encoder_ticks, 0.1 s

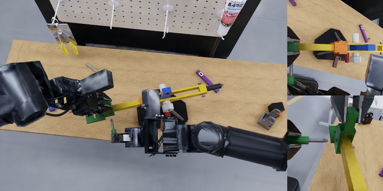R joints -72 -39 90 -118 -144 17 -37, 322 94 297, 5 72 -70, 24 -68 -69, 15. L joints -70 59 -60 -127 65 71 -23, 409 136 349, 19 -48 -85, -94 -33 -2, 16. Camera 136 -7 1164, 36 4 -93, 11 -99 0
1233,1600,3073,708,411,2243,1622,15,1249,2725,1360,606,2783,2859,1789,16

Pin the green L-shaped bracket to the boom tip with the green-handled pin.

1227,1609,3070,728,407,2252,1627,0,1249,2725,1360,606,2783,2859,1789,0
